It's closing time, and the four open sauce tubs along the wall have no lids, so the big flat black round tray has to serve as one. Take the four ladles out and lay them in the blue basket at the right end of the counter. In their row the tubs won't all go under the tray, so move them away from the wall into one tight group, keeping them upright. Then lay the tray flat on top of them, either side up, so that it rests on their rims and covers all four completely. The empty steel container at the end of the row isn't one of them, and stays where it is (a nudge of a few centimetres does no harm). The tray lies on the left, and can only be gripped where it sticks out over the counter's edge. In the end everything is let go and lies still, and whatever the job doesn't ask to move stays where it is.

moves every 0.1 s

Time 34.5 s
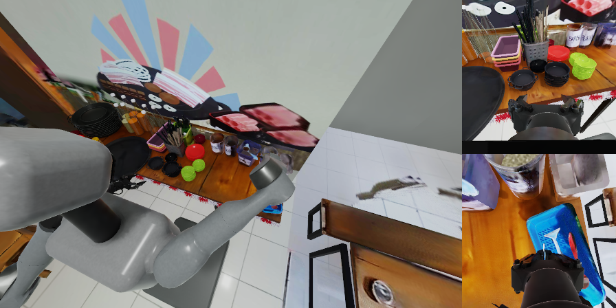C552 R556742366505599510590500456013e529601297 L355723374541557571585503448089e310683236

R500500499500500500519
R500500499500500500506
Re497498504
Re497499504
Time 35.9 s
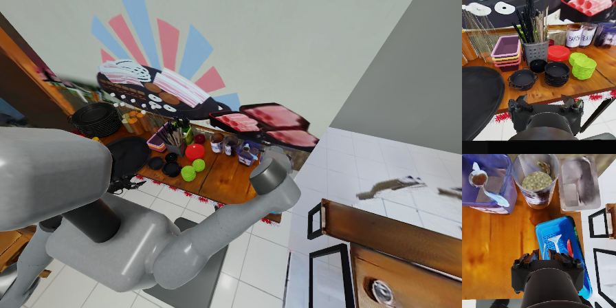C552 R554723370503598517595503470025e527591289 L355723374541557571585503448089e310683236

R484457538513482499506
R480462544514481500506e488484499
R478471546514479500507e486488510
R484479543512479497500
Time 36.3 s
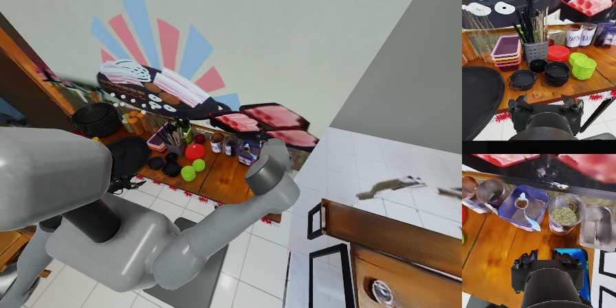C552 R546709388496593537600505499032e524587288 L355723374541557571585503448089e310683236

R482492544512480498500
R479502546512480500500
R479512543511481500500
R482516541511482499500
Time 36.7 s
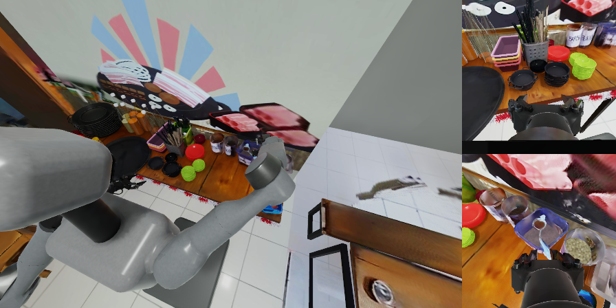C552 R539709407485585550596501528033e525593295 L355723374541557571585503448089e310683236

R487515528507487500500
R492511517504492500500
R497505509502496500500
R498503503
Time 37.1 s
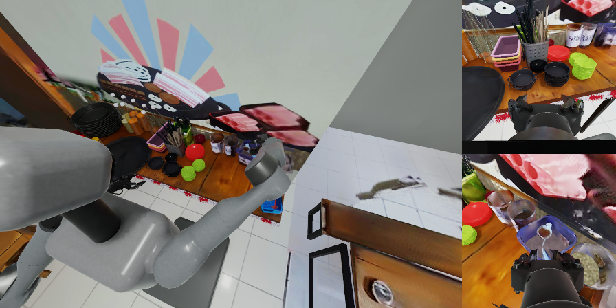C552 R536712414479582553593499538033e526598300 L355723374541557571585503448089e310683236

hold
hold
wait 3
R499503502
R499505504
